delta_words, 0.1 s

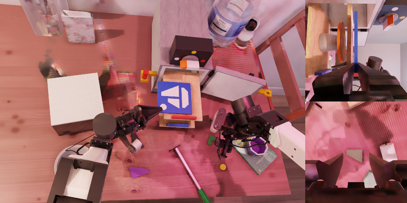R 341 792 227, -22 97 10, 41 0 91, 47. L 122 697 275, 90 -1 44, -1 -100 0, 6. Camera 847, 14 91 39, 99 -15 0

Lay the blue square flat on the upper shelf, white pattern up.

R open 1 L right 1 down 6 away 1 tipaway 1 close 6
